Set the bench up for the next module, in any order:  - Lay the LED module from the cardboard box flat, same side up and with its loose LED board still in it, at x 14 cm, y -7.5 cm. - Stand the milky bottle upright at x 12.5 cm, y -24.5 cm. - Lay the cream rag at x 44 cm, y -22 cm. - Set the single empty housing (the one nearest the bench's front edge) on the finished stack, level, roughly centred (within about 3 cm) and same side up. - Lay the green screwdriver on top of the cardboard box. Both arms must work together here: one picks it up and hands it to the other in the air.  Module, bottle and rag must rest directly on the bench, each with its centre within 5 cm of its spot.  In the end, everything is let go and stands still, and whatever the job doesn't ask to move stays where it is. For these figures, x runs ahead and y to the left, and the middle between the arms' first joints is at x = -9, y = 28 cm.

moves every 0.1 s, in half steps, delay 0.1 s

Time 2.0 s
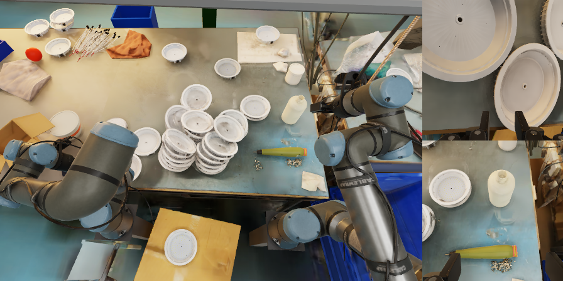C563 R608667367504589546600499494088 L368745336550586512583448519031

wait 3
L505510503
L509518503
L523542507
L532558509
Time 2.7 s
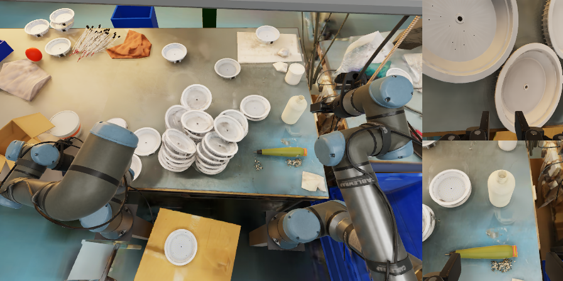C563 R608667367504589546600499494088 L369748337550586512584449519031

L539568511
L536562510
L530552509
L525542507
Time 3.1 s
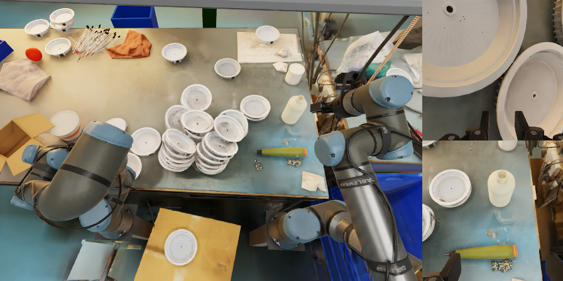C563 R608667367504589546600499494088 L375759339550586512584449519031

L516528505
L513520502
L507510502500500500470
L504504501500500500470
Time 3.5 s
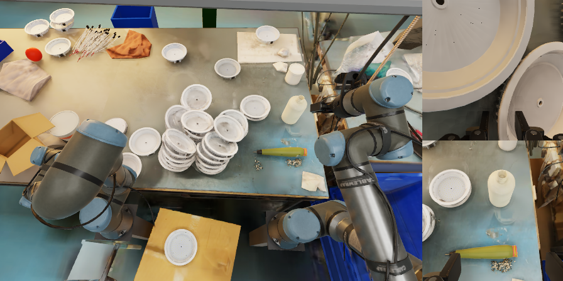C563 R608667367504589546600499494088 L377763339550586512584449519030

L503500501500500500470
L503500501499500498486
L502498499500500500490
L500500500500500500490
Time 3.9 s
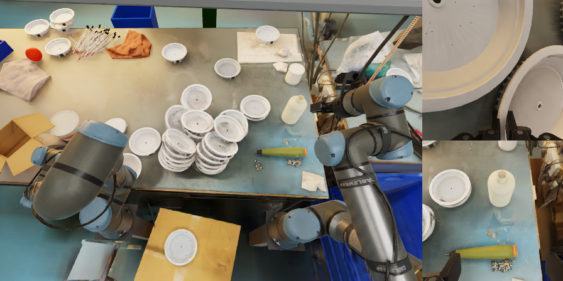C563 R608667367504589546600499494088 L377763339551585512583448519010

L502498499500500500490
hold
hold
hold
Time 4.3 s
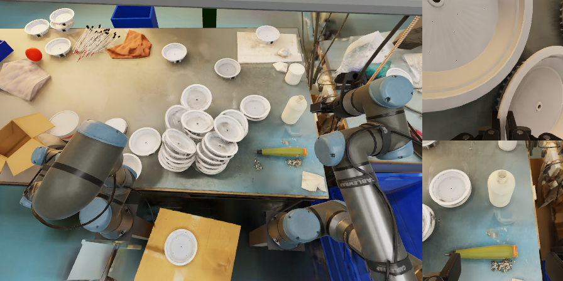C563 R608667367504589546600499494088 L378763339551585512583448519010

hold
R502514499 L496484499
R503530501 L493468498
R507568502500490500500 L485430500
R509592503497478499500 L482406502
R511612503497454497495 L476374518
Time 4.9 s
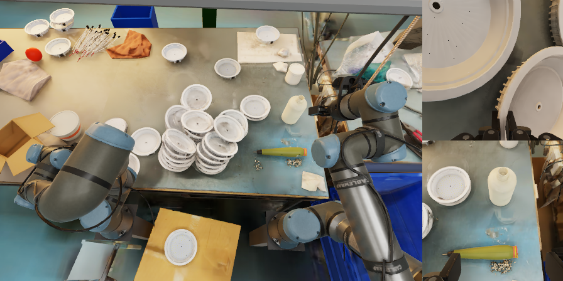C563 R609677367502589546600498499088 L376753339551585511583448519010

R509610503494436495495 L481362533
R509606501494424495494 L486352555
R509596501494424495500 L490356564
R509590501494424495500 L502360573501504502490
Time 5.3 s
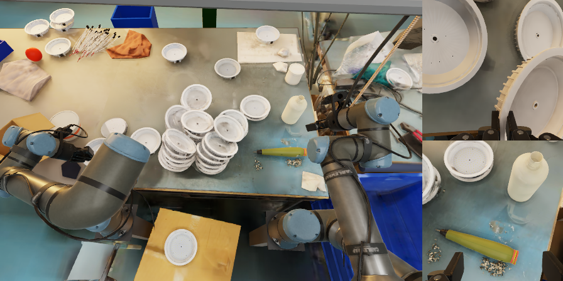C563 R611696368485590540591496541082 L373727347551586511583448519010

R509588501494424495500 L512364578501506502490
R508586500492424496500 L545380584501508502490
R508586500492424496500 L571396587500508500490
R508588500492424496500 L608432584500510500490
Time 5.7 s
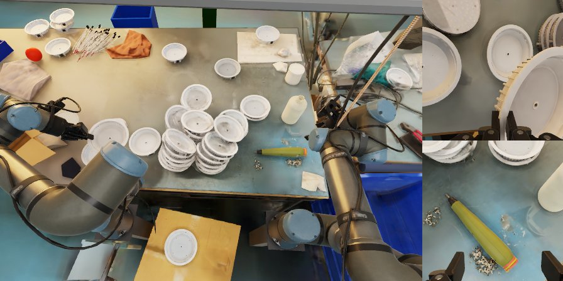C563 R612712368472592526561497579081 L379704362550586509585449515010

R509590501495422497500 L624454581500510500490
R511600501495424497500 L640484574501510502490
R511608501495426497500 L643496569501510502490
R511608501495448497500 L645508564501512502490
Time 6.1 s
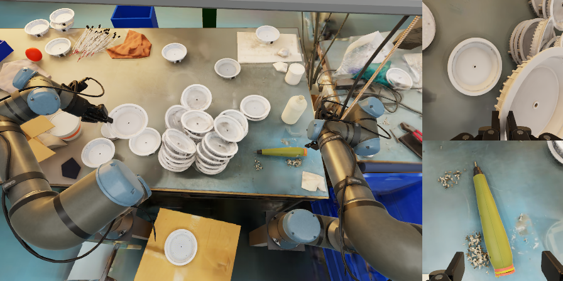C563 R614730368465594507517499599081 L403699376550587506586450510010

R511604501497466497500 L647510563500512500490
R509578501499486498500 L647508563501514502490
R506554500500494500500 L647506563501512502490
R504524501 L647506563501514502490
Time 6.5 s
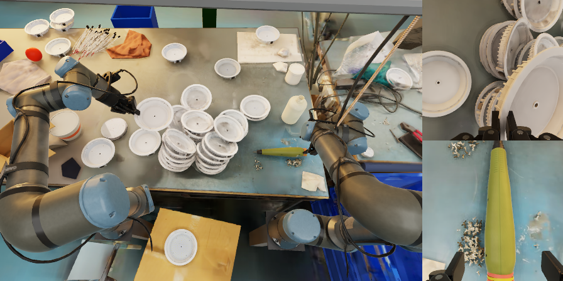C563 R615744368466594501502500600081 L429701387549587502587451502010

R502512499 L647508563500512500490
L647508563500514500490
L647508561499514503490
L645508562501514502490
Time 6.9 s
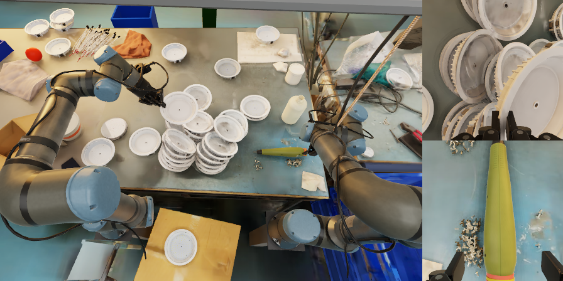C563 R616746368466594501502500600081 L456702399549587498587451495010

L645510562501514502490
L645510564501512502490
L647508563499514503490
L647508563501512502490
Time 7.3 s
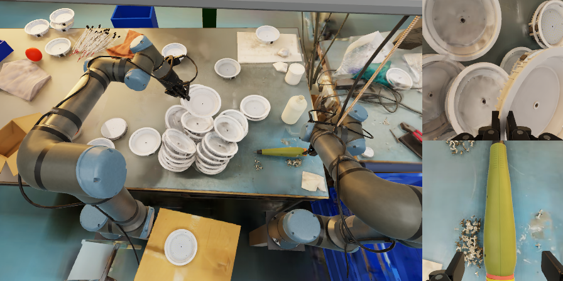C563 R616746368466594501502500600081 L482703410547588494587453488010

L647508563500512500490
L647510563501512502490
L645510562499512503490
L647512561501512502490
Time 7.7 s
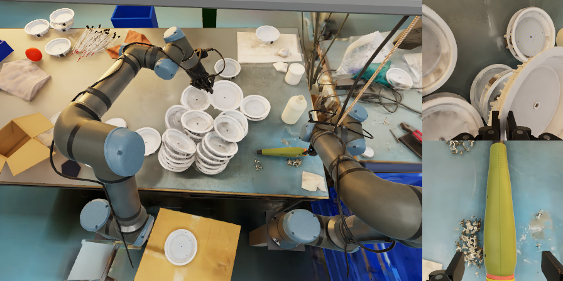C563 R616746368466594501502500600081 L509705422545589490587454481010

L645512562500510500490
L645526562500510500490
L640538559501508502490
L622572550501506502490
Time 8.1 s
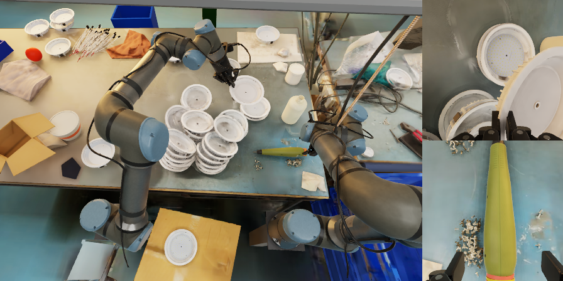C563 R616746368466594501502500600081 L535709433544589488585454476010

L606596545501506502490
L565610528
L538602515
L509578501
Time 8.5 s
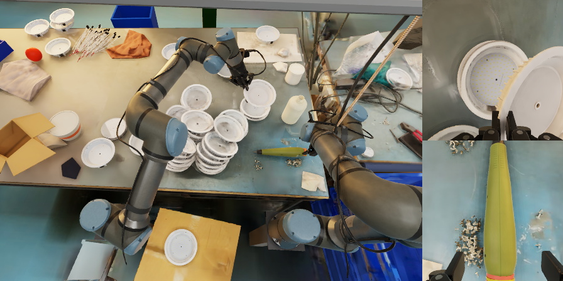C563 R616746368466594501502500600081 L549726439543589487585455473010

L504558501
L500528500
L500514500
hold
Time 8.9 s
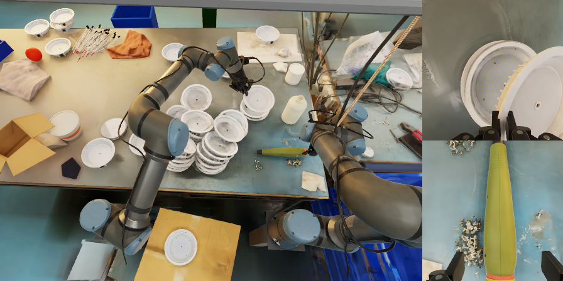C563 R616746368466594501502500600081 L550733439543589487585455473010

hold
hold
hold
R497508499500500500495 L501514502496500499491
R496518499500500500495 L503526503494500500491
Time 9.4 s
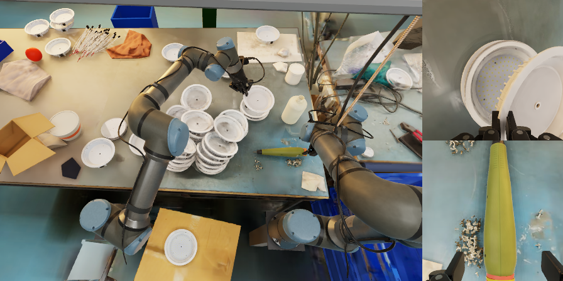C563 R616746368466594501502500600081 L550734439543589487585455473010

R490542501500500500491 L504546505489498499491
R486560502 L502554508487498498491
R479568500500500500494 L500554508489498497491
R479562500 L501544510
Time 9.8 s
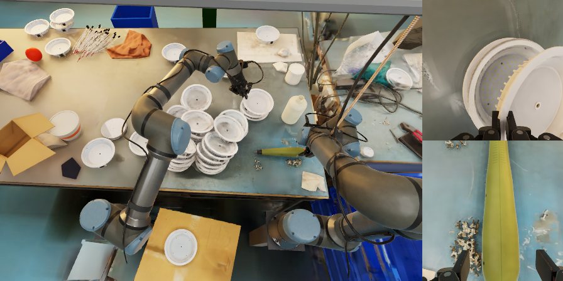C563 R613756368466594501502500600072 L550743440544588480585452478010

R481550500 L500528506
R484542501 L501522504
R488528502 L500510500500500500520
R492520500 L500508500500500500520
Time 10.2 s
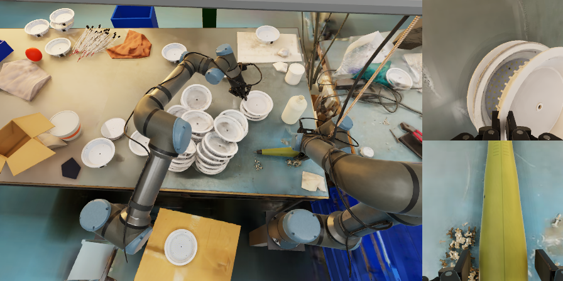C563 R610764369466594501502500600070 L551746441544587480585452478010

R498508501500500500460 L500504500500500500520
R498502501500500500460 L501498502500500500511
R498498501500500500460
R498498501500500500460
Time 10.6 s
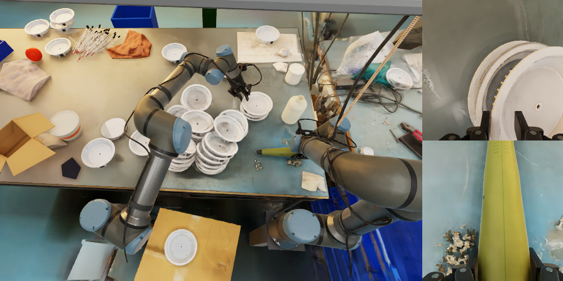C563 R610765368466594501502500600051 L551747441544587480585452478030

R498498501500500500460
R500498500500500500460
R500486500 L492488502
R500472500 L487474504
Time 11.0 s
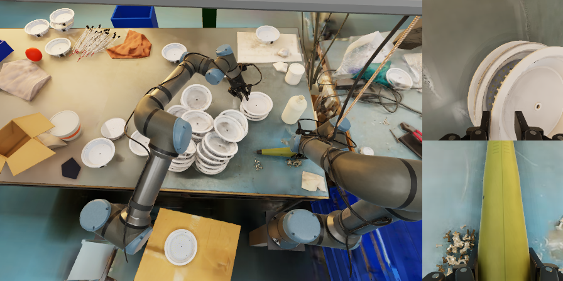C563 R610765368466594500502500600051 L551747441544587480585452478030

R499436504 L472440511502502499500
R499412504 L464410518504504499500
R497378505 L468374504513518496505
R495362504 L479354488523528493505
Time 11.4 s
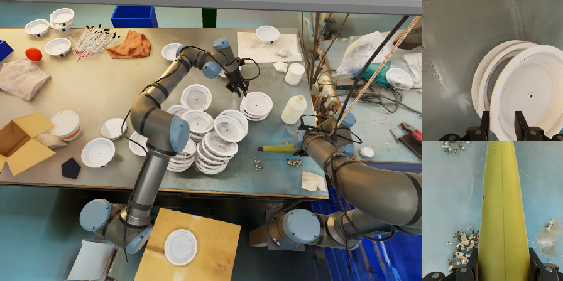C563 R610751368466594500502501600051 L545734443544588480584452474030

R482346510 L498342465532544490517
R469348516502502499490 L511344455537548491512
R448360522 L526362429541556489523
R436372528 L533372412544558486512
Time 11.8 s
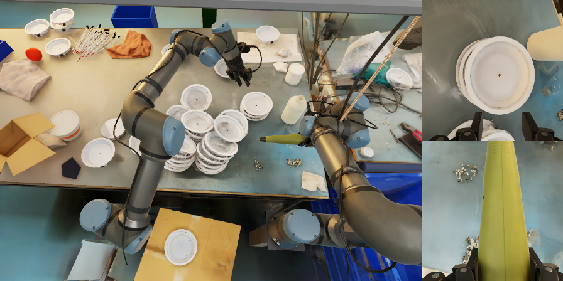C563 R605724370466594501503500600051 L546706435545588487568457441047

R429402528 L542408384544562486523
R434422529 L546432373544560486513
R450454520 L550466357544560486517
R465466515 L551480354544558486506
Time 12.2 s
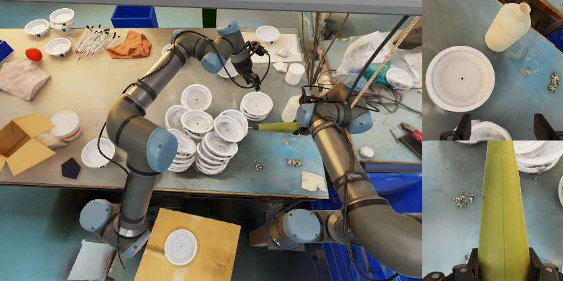C563 R593709375466594501503500600051 L554693413549587493536473411070

R483484505 L552494352540554488505
R493490504 L553494354537550491500
R498496501 L545496375527538492500
L536494394521528493500
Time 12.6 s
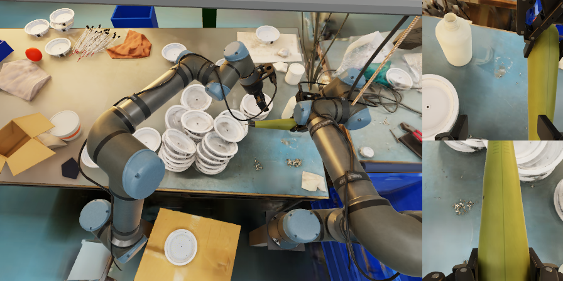C563 R592708376466594501503500600051 L564693387553585497504494400075

L524496430513516496500
L518496448510510497500
L507496477504504499500
L503496489
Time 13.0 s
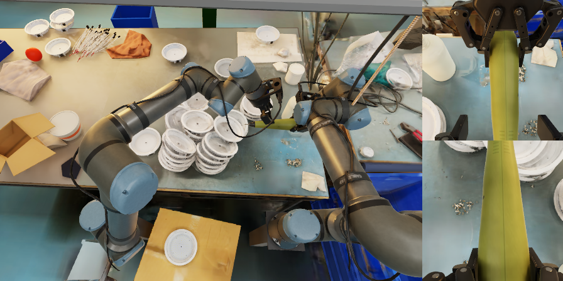C563 R591708376466594501503500600051 L567693377554584498496500400075

L499496498
L499496498
hold
hold
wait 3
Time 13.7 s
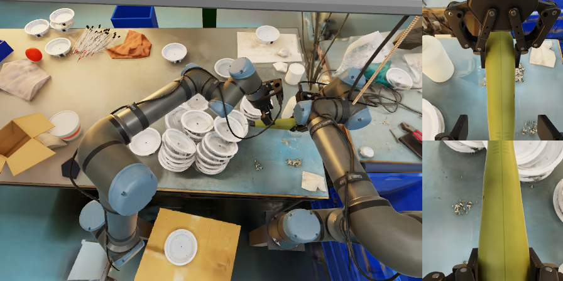C563 R591707376466594501503500600051 L567693377554584498496500400075

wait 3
L508512500
L516524499
L531550499500500500487
L541566498498500501487
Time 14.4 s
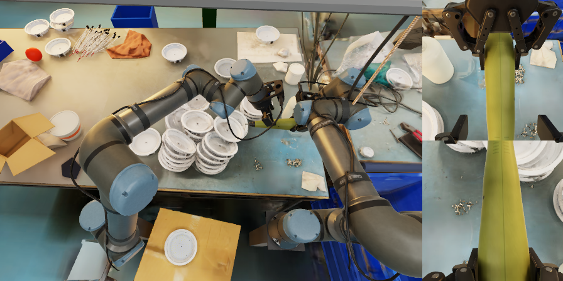C563 R591707376466594501503500600051 L570695377555584498496500400075

L541568498498500501488
L537558497
L523538499
L516528499
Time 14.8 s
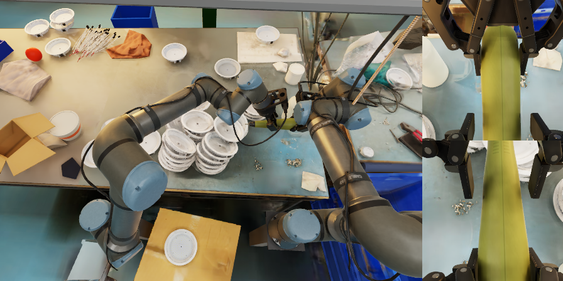C563 R591707376466594501503500600051 L576706376555584498496499400062

L507512502501500502460
L504508501501500502460
L503502501500500500460
L502502499500500500460
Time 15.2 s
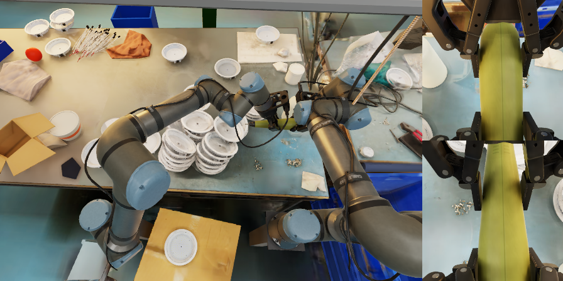C563 R591707376466594501503500600051 L577707376554584498496500400043

L502502499500500500460
L502502499500500500460
L502502499500500500460
R500500500500502500530
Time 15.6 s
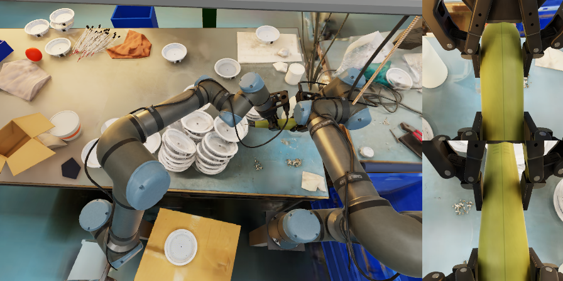C563 R591707376466594501503500600051 L577707376554584498497500400043

R500500500500502500530
R504486501500502500530
R510476499498500501521
R526448496498500501510 L495504491
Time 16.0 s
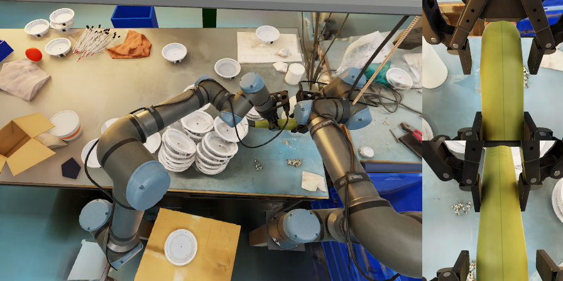C563 R592705376466594502504500600081 L577707376554584498497500400043

R536430493 L490504482
R572446467 L480506462
R599478442 L474502451
R624516420498502494500 L463506430
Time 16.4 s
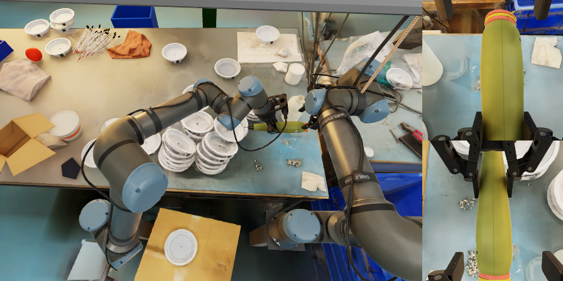C563 R603696372465594502504500600082 L574709371554584498496500400043

R625528417499506490500 L457508417
R624540413497508484500 L444512394500506500490
R624542413497510484500 L439514383500514500490
R610562416497510482505 L432514370499526498490
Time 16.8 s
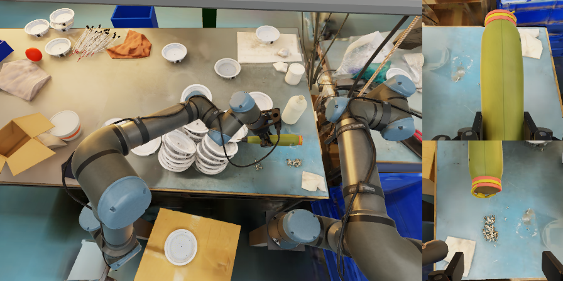C563 R625701357473596502508500600082 L565712353553584496493499400043

R602576416497512482505 L431516364501534497490
R576604420496512480505 L428518361501542497490
R560616425496512480500 L428518361502546499490
R532634434496510480500 L428518361500550500490
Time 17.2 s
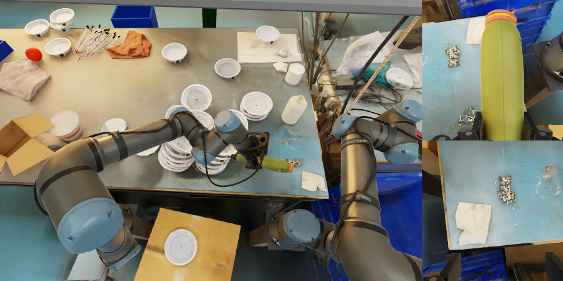C563 R641718343485599502516500599087 L552716328552584483469500405043

R519638440496510480500 L428518361500552500490
R504640446495510483500 L428518361500554500490
R502636451496510487500 L428520361500556500490
R500616458497508490500 L427522359500558500490
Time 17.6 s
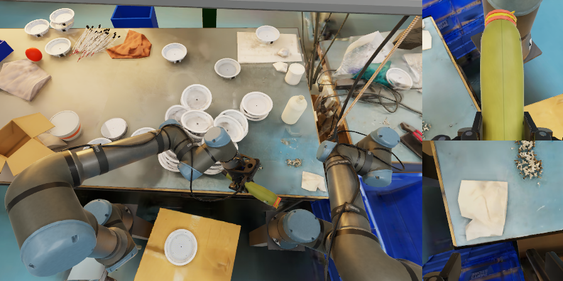C563 R643742333496600501522500597087 L539720303543584467440499420043

R499600465498504492500 L428524361499558498490
R501566475498502494500 L429534365499558498490
R500548481 L429544367500558500490
R501522489 L433562372500558500490
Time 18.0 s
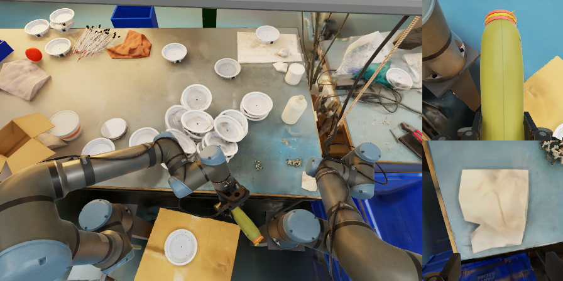C563 R643756329500600501524499597087 L526726278528584453415499448043

R500512492 L437572377502556499490
R501504496 L442592388500552500490
R500504494 L447604397500550500490
R501504496 L454622412500544500490
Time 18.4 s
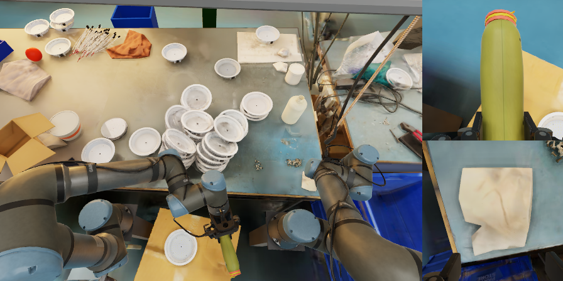C563 R643757328500600501524499597087 L515741257511584447402499479043

R501504496 L459630423500542500490
R501502496 L468640439500532500490
R501502496 L473644448500528500490
R501502496 L481650460500514500490
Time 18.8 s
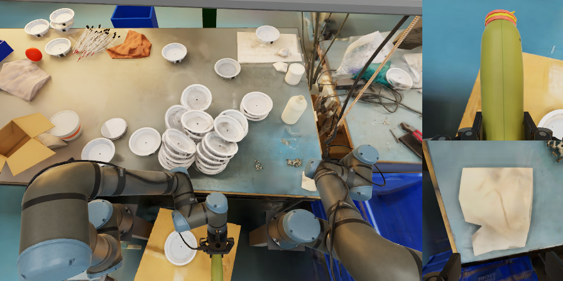C563 R643757328500600501524499597087 L509766244499584446400500501043

R501504496 L483652465500506500490
R501504496 L487650473
R499502496 L487646473
L490626476
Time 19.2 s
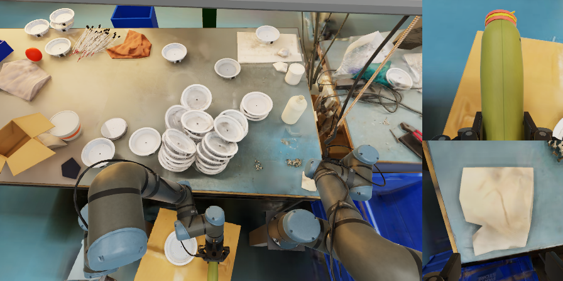C563 R643757328500600500524500597087 L507793239498584446400500504043

L491608478
R501502497 L495572485
L497552490
L499524496
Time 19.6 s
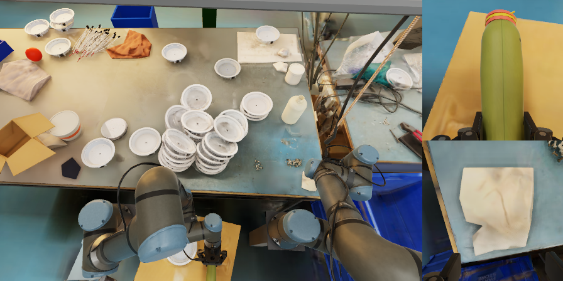C563 R643757328500600500524500597087 L505809236498584446400500504043

L499510498
hold
hold
R499512498 L502514499
R499522498 L502526499
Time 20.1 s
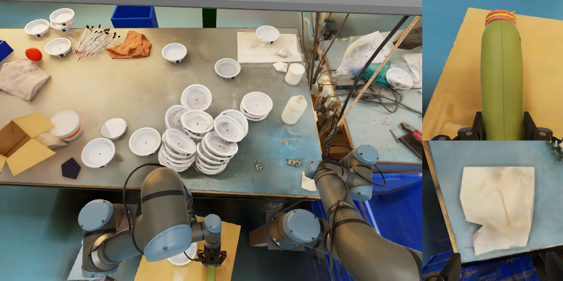C563 R643758328500600500524500597087 L505810235498584446400500504043

R500536500500502500500 L502538499
R500542500 L500538500
R500544500 L500530500
R500538500 L500520500
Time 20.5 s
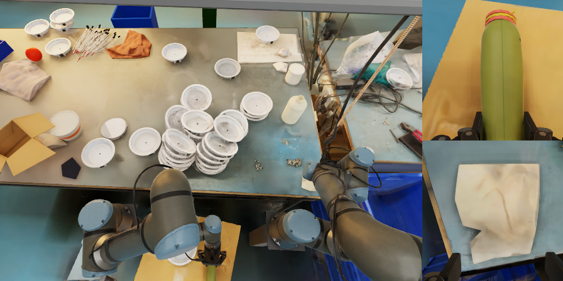C563 R643765328500600500525500597087 L505817235498584446400500504043

R500530500 L503508501
R500524500 L503504501
R499516498 L503500501500500500527
R500510500 L500500500500500500527
